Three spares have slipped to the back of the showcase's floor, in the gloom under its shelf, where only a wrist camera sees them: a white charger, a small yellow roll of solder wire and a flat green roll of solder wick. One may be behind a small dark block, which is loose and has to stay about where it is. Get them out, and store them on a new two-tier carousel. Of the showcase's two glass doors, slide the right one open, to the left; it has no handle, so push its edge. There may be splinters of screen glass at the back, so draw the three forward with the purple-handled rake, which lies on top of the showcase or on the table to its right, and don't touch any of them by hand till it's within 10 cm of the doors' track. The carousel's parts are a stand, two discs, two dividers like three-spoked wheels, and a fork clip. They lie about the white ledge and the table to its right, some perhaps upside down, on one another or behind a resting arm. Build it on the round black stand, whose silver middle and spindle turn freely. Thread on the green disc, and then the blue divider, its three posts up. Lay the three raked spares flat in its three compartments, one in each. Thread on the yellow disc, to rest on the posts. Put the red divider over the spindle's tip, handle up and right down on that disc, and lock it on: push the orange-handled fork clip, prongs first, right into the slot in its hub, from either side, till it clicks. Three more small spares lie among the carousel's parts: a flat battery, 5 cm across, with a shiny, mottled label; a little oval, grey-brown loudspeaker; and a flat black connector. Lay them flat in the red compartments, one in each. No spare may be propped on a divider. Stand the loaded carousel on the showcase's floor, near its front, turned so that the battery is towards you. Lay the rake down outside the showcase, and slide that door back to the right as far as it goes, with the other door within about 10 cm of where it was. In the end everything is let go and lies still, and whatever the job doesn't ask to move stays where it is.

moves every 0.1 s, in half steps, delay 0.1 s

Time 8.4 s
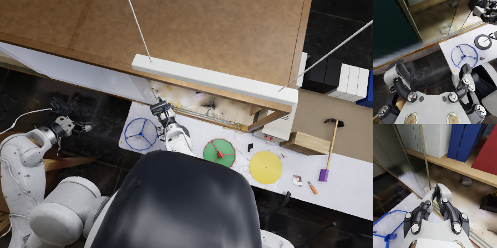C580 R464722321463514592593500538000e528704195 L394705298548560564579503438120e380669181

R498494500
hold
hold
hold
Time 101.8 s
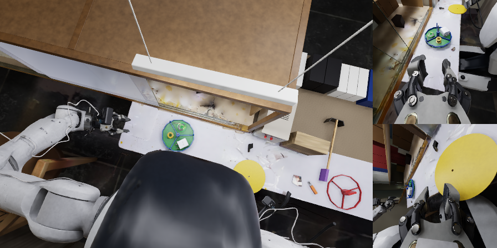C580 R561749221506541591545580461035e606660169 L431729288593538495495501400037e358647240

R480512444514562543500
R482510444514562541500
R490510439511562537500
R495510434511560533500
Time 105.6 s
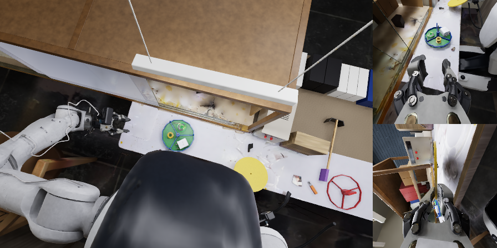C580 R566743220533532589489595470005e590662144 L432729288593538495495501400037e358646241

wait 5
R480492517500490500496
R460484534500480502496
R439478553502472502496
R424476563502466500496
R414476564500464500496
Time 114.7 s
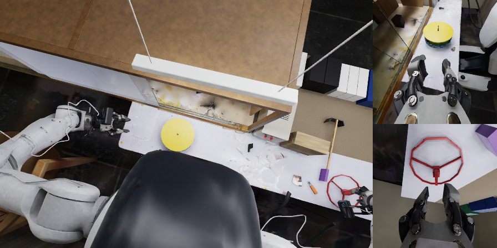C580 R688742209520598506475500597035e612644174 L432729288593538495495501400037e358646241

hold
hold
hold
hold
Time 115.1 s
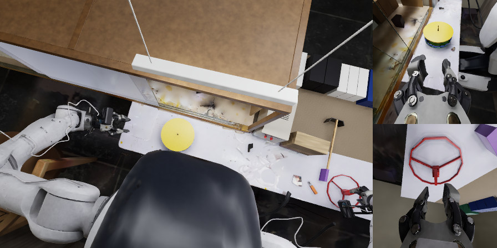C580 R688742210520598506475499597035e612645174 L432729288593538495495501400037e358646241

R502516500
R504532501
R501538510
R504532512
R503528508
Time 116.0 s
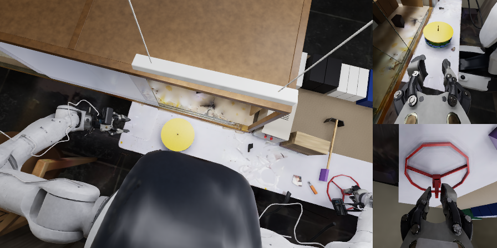C580 R689752209519598505475500597015e610656178 L432729288593538495495501400037e358646241

R502498502500500500493
R501500504502500500493
R500500502502500500493
hold
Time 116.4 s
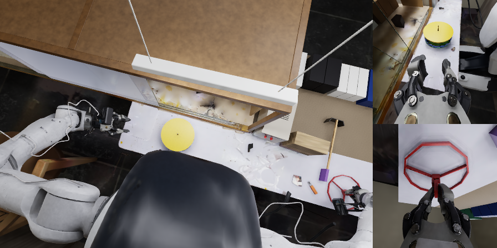C580 R689752209519598506475500597008e610656179 L432729288593538495495501400037e358646241

hold
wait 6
R500482500
R502464500
R493436507494510499493
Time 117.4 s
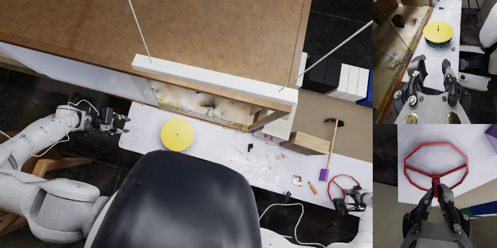C580 R689750210519598507475498597008e611653177 L432729288593538495495501400037e358646241

R478420515490520499493
R442422532490522499493
R416434536490524499493
R389464529488518500493
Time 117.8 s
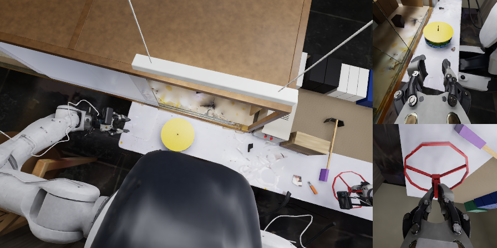C580 R682734216521598500492502600008e613636174 L432729288593538495495501400037e358646241

R381482530492514497493
R373500533498510498493
R376508539504504499493
R374516537504502499493
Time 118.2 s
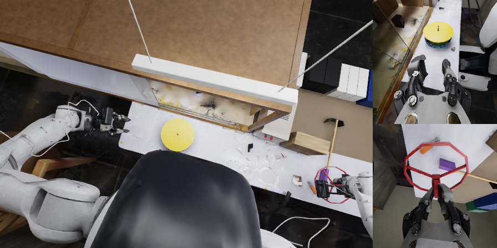C580 R656732223523597495504505600008e612622174 L432729288593538495495501400037e358646241

R376516537504504499493e500494502
R372520540505502503493e503506510
R376522535503500504493
R376524537
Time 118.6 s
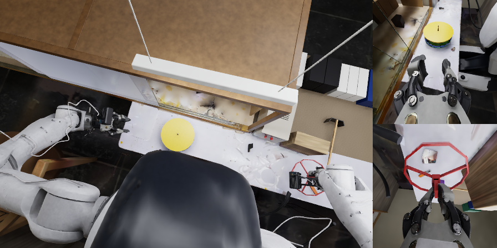C580 R635735230523597496507502600008e612623174 L432729288593538495495501400037e358646241

R375522543505500503493
R374518549505500507493e505584505
R374516549503500510493
R374510553503500510493
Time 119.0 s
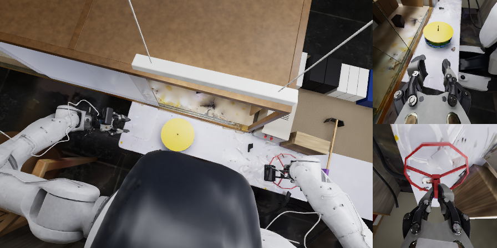C580 R611739237521598497508501600008e612638175 L432729288593538495495501400037e358646241

R374506553503500510493
R374496555504500512493e472620532
R374490555504500512493e475594552
R374484553502498514493
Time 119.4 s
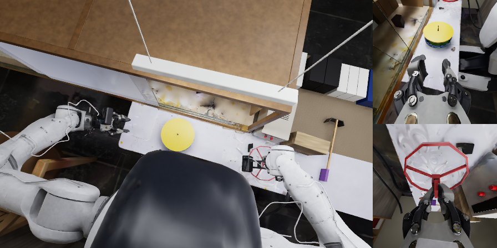C580 R586740246515599497510501600008e609658181 L432729288593538495495501400037e358646241

R380476553502496512493
R388466554505494505493
R388464550504492501493
R385464546506492499493
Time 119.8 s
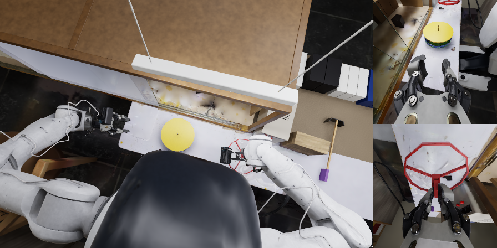C580 R558735256507600497509502600008e607659204 L432729288593538495495501400037e358646241

R385464546506492499493
R382468540506492497493
R384472540507494495493
R382478538505494493493
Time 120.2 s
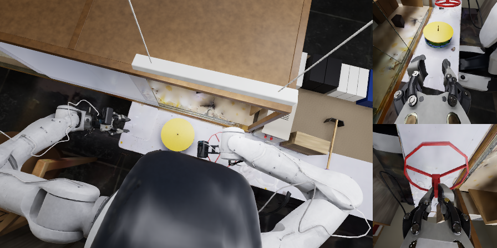C580 R537730262508600500507499600008e599654227 L432729288593538495495501400037e358646241

R382480538503496492493e394452623
R383482542503500492493e378452609
R383484546505502489493
R383490548501506490493
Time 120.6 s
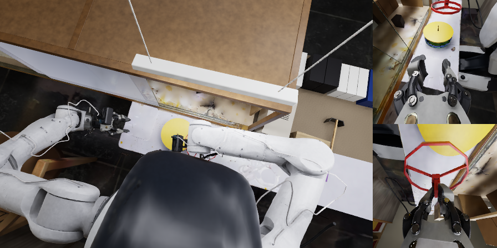C580 R513726269513599501507498600008e578647250 L432729288593538495495501400037e358646241

R381492548497510490493
R398494550499512490493e366466536
R411496546499512492493
R450504531501508496493
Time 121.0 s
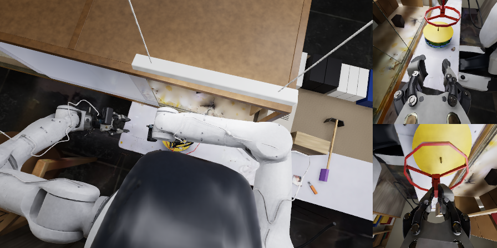C580 R490725277519598497514500599008e552642260 L432729288593538495495501400037e358646241

R478512515e460478503
R497522505e476474503
R505522509
R505514507
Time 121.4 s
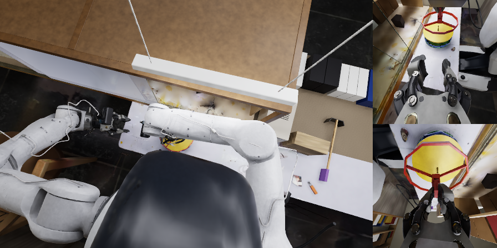C580 R485727279519598497516500599008e543639261 L432729288593538495495501400037e358646241

R501506504e490494501
Re492492501
R503498504
R501498504
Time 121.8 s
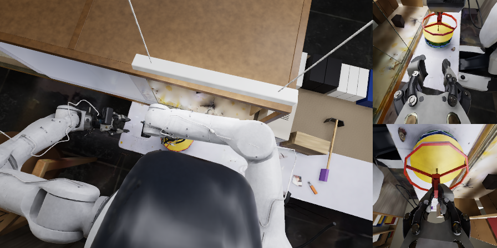C580 R486729280520598497516500599008e542638261 L432729288593538495495501400037e358646241

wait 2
R501506506
R501514508
R503518506e482486500
R502518502e480482501
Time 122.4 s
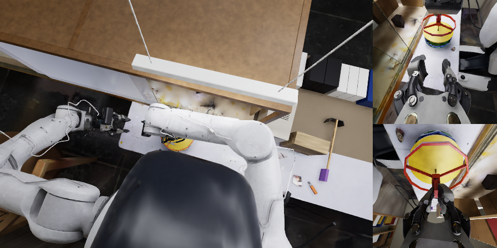C580 R485730280519598497517500599008e541638261 L432729288593538495495501400037e358646241

R505514507
R503514504
R500510500
R500504502
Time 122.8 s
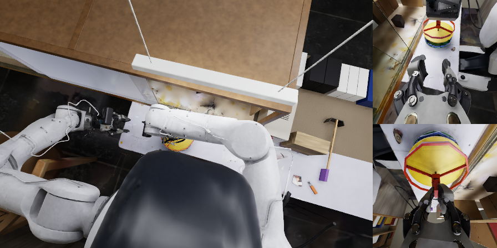C580 R486733280520598497516499599008e539637261 L432729288593538495495501400037e358646241

hold
hold
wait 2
R500514500
R500526500
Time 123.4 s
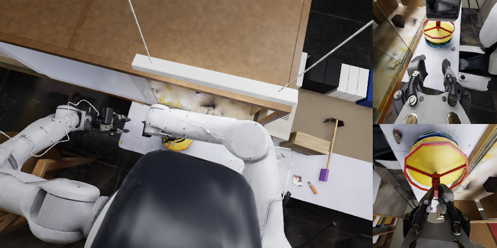C580 R486734281520598497516499599008e539637261 L432729288593538495495501400037e358646241

R502524498
R500518498
R500508500500500498517
R500504500500500498517e492494499
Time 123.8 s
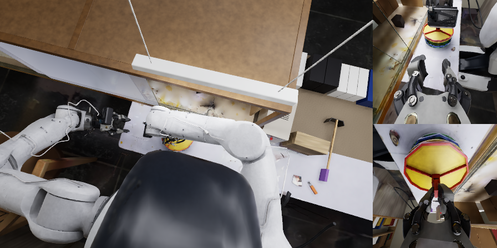C580 R486738281520598498516499599009e538639261 L432729288593538495495501400037e358646241

R500502500498500500513
hold
hold
hold
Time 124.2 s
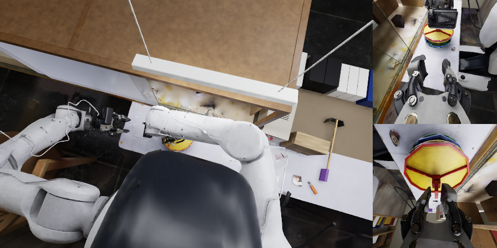C580 R486738280520598497516500599023e537639261 L432729288593538495495501400037e358646241

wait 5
R500482500
R500462500
R508458497
R513466494
R550474483504502499500 L534504495499502496500
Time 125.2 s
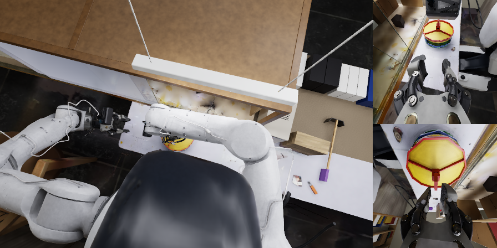C580 R487732280520598497516500599023e541634261 L432729288593538495495501400037e358647241

R581476475508506499500e572444496 L567508489499504492500
R613482467508506499500e595440487 L611508483498508488500
R628486460508506499500 L633510480498510488500
R635496455508508501500 L644506478498510486500
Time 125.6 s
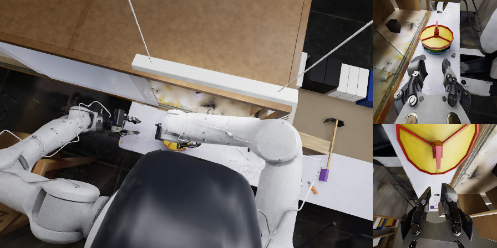C580 R507727274520598501521494598023e559625258 L450732286594533491490501400037e362657241

R631504452508508503500 L644504478498510486500
R628516448509508507500 L623502481500508488500
R626526447508508511500 L599500487501508492500
R625534443506510513500e632516403 L552500493
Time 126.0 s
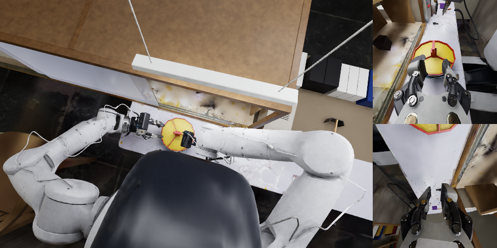C580 R533730266514599508527488596023e583621246 L474734282595527485484501401037e370669243

R623538443504512514500e626526386 L518498498
R619544439502514516500 Le498488516
R617544444502514516500 Le496486519
R622540445498516516500
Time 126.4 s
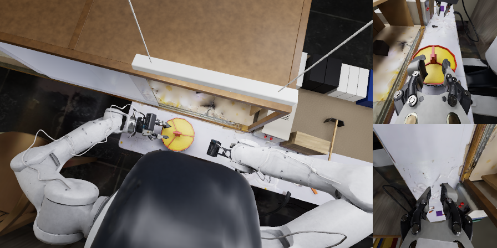C580 R554738257505599511534488593023e603623225 L477733281595526485484501401037e372671244

R624536447498520516500e562536330
R631528456500524514500e543552314
R627524454498524516500
R628516460500526518500
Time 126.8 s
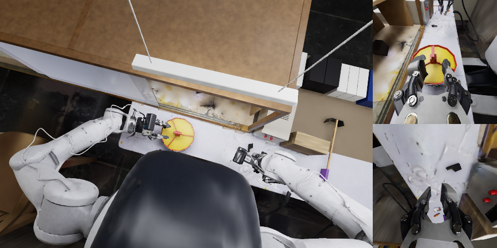C580 R579744247494599509545495589023e613631192 L476733281595526484483501401037e372670246

R628512462502528518500 Le498490512
R626512463507530519500 Le498488514
R628510462509530519500e471528437
R630512450508530515500e490486473
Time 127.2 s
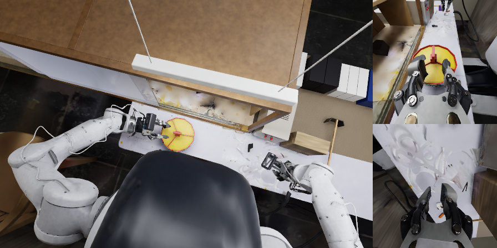C580 R603747238481597513559501581023e607649162 L476733281595526484484501401037e371669247

R628518432504526514500
R623524425508530513500
R624522429511532509500e507480507
R617522428513532508500e520466526
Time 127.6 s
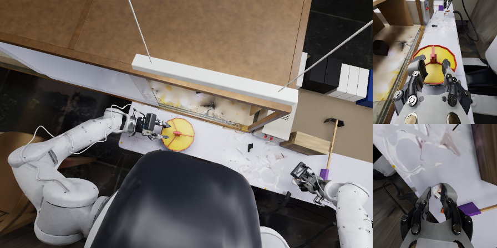C580 R628750227474593525574502567023e606648159 L476734281595526484483501401037e371669247

R620526415511530505500
R600526420508526503500 Le500490512
R582520434506520501500e538466632 Le500490512
R547510461500508498500e528476605
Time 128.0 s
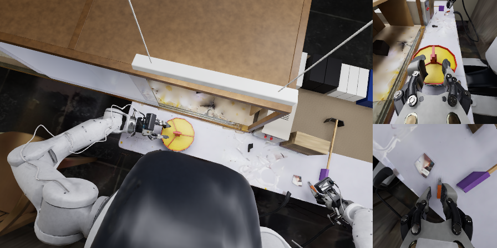C580 R651752216477586545588498548023e611642170 L476733282595526484484501401037e371668248

R511520464492498499500e512494561
R496516472492498501500
R499504490
hold
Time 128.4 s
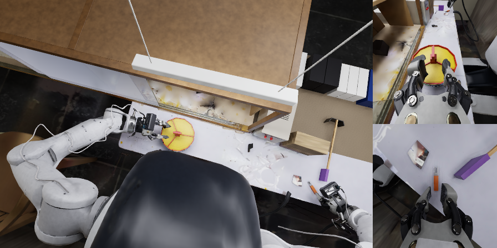C580 R652754211477588542588500548023e613640180 L476734281595526484483501401037e371668249

hold
hold
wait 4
R500522498
R500544498
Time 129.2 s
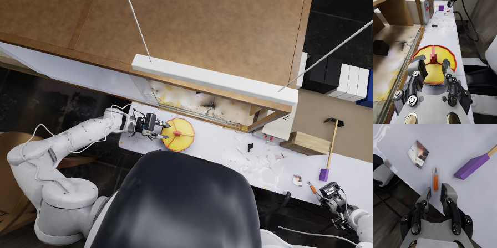C580 R653755213478587544588499547023e613641181 L476734281595526484483501401037e371668249

R494542487494498499500
R493524481492498499500
R500506498
R500504502
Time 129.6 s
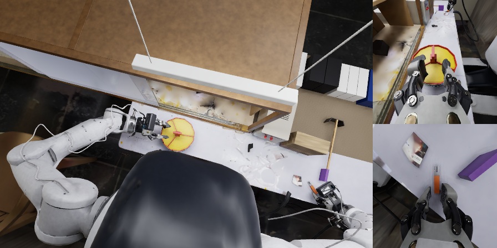C580 R652760211478588541588500548023e614645188 L476734281595526484483501401037e371668249

R502502502502500500476
R502500502502500500476
R502500502500500500488
R502500502500500500489
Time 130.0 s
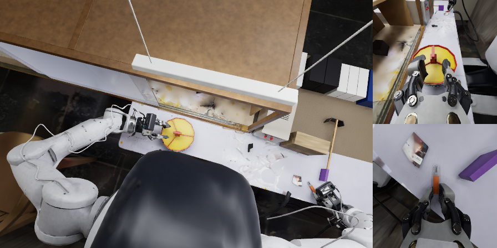C580 R652761211478588542588500547012e613645188 L476734281595526484483501401037e371668249

R502500502500500498489
hold
hold
hold
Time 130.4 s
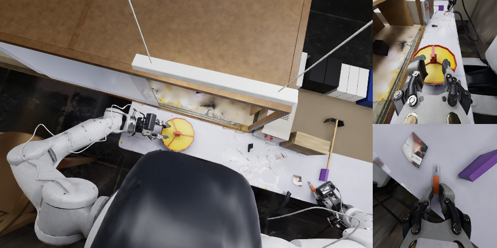C580 R652761211478588541588500547012e614644187 L476734281595526484483501401037e371668249

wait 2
R500484500 L518504500
R500466500 L536508497
R498460512 L548506494
R493466525506500501490 L546508494498498498500
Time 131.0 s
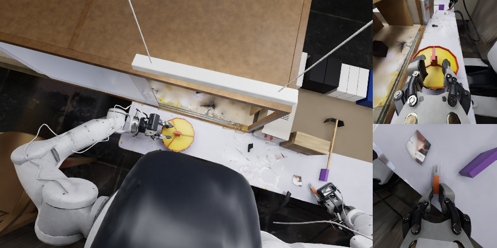C580 R651757209478590538587501548012e613641181 L482735281595526484484501401037e373670249

R473478542505496505490e488504439 L528504496498498498463
R457488554503494508490 L512502496500500500463
R432494568502490512490 L502500500500500500476
R413502570500484514490 L502498500500500500493
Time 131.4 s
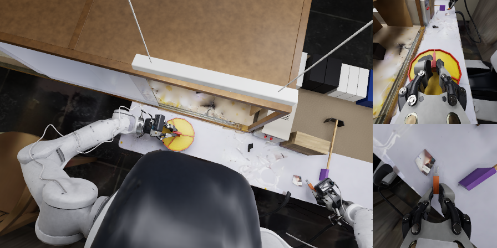C580 R645755215473589537585504552012e612640172 L485736281595526485484501401008e375672249

R403500576500480512490 L502500500500500500493
R402500570497478510490 L502500500500500500493
R400494566499478510490
R397494562499478510490
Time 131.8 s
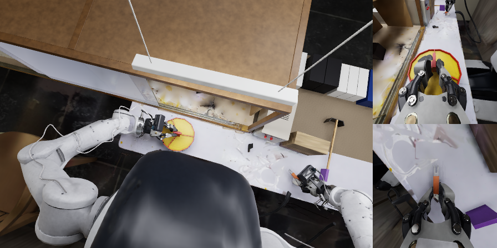C580 R626755228461587531577512563012e613639176 L485736281595526485484501401008e375672249

R395490557501478508490
R394488553501476506490
R394484551501476504490 Le501494510
R394484551502476502490 Le499494510
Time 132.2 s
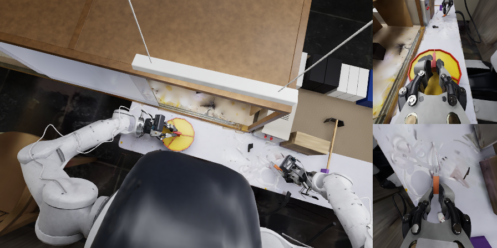C580 R606754239453585524566515574012e614638181 L485736281595526485485501401008e375672249

R392484551503478504490e502500528
R390484549503480504490e503502536
R389488543502482502490
R389488541500480502490
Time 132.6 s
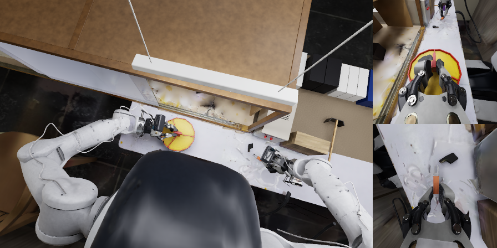C580 R585751249450585518554514583012e614637188 L485736281595526485484501401008e375672250

R391484541500480502490
R391484541502480500490
R390482539504480499490e492508558
R388480537504480497490e487514556
